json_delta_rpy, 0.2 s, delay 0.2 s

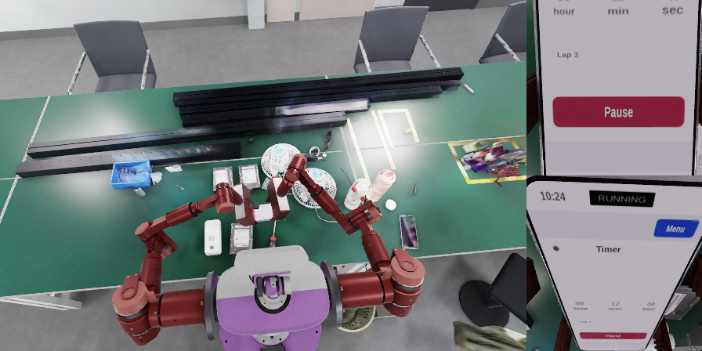R 404 -41 112, -3 27 -96, -100 -9 1, 92. L 399 34 100, 1 -35 -94, -100 -4 1, 81. Camera -98 21 1300, 50 -3 -87, -9 -100 -1

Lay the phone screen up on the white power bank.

{"left": {"grip": 0.43}}
